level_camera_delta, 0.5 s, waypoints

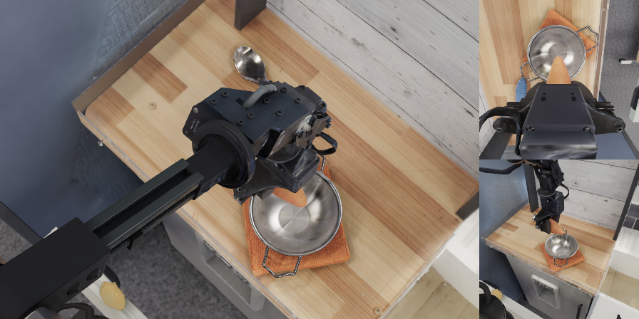R 33 657 217, 1 100 2, -72 2 -70, 29. Camera 763, 0 94 33, 100 0 0

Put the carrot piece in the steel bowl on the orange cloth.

R514543492500500500471
